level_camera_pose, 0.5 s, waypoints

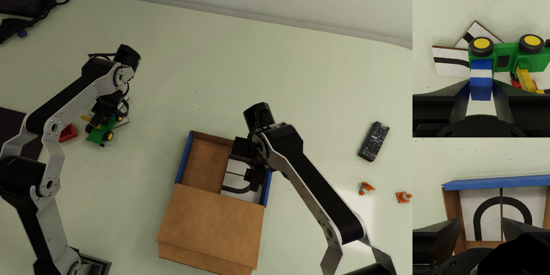R 130 698 188, 1 99 12, -32 11 -94, 56. L -295 684 353, -46 87 18, -40 -2 -92, 26. Camera 771, -1 94 35, 100 1 0
R533675297501599512468511406056 L426671338454587518460498408026

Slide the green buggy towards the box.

R541671293499597525448521417056 L428669318452587513474500403009
